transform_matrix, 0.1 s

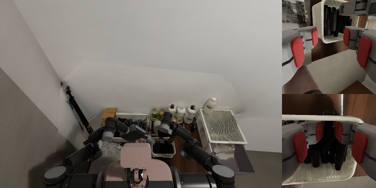R 382 -226 65, 0 -10 -100, -2 -99 10, 31. L 320 -66 182, 1 -56 -83, -2 -83 56, 62. Camera -126 -27 1223, 69 2 -73, 0 -100 -2
right matrix: 1.000 -0.021 0.004 0.382 -0.021 -0.995 -0.099 -0.226 0.006 0.099 -0.995 0.065; gripper: 0.031
left matrix: 1.000 -0.016 0.010 0.320 -0.008 -0.826 -0.563 -0.066 0.017 0.563 -0.826 0.182; gripper: 0.062

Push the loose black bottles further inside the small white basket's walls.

right matrix: 1.000 -0.019 0.006 0.382 -0.019 -0.995 -0.101 -0.226 0.008 0.101 -0.995 0.062; gripper: 0.022
left gripper: 0.065
